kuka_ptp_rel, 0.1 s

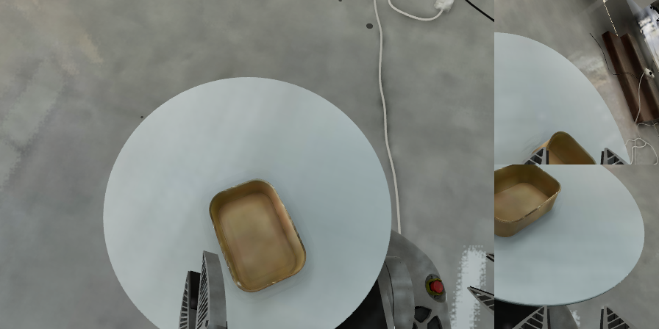R joints -144 -83 54 -154 65 -47 2, 380 -110 176, 51 48 -71, 83 -49 27, 39. L joints 145 4 -3 -162 -69 13 39, 384 250 157, 87 8 -48, 46 -49 75, 38. Camera 328 185 705, 35 2 -94, 2 -100 -1

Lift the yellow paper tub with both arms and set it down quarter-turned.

R: PTP_REL {A1 2.45, A2 -0.89, A3 -2.52, A4 0.54, A5 -1.12, A6 0.85, A7 1.16}
R: GRIP(39.4)
L: PTP_REL {A1 -0.84, A2 1.07, A3 0.40, A4 0.01, A5 0.30, A6 0.10, A7 1.83}
L: GRIP(39.6)
